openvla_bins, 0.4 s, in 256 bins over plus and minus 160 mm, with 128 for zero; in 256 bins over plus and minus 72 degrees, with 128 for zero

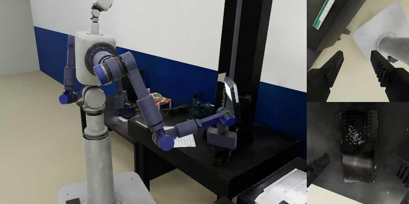R 380 279 1544, 14 81 57, 87 17 -46, 81. L -206 83 1938, 15 94 31, -21 34 -92, 38. Base. Camera 845, 0 -94 -34

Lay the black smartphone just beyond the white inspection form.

131 138 135 128 127 128 255 128 128 128 128 128 128 118 128 128 128
